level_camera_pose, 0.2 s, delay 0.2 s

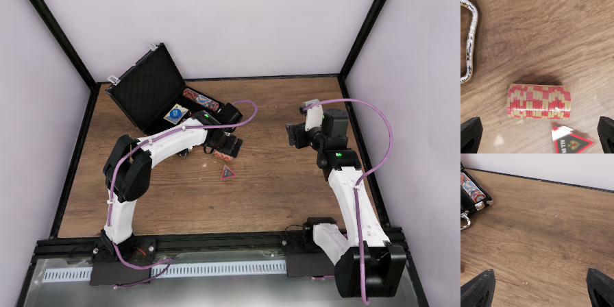R 208 691 492, -26 52 82, 95 0 30, 70. L -34 834 498, 13 94 31, 92 0 -39, 88. Camera 923, -1 87 49, 100 1 0
R552673373474552582595500530070 L491708375513594531592500461088

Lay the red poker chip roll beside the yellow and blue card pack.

L492720375515594530590500457089
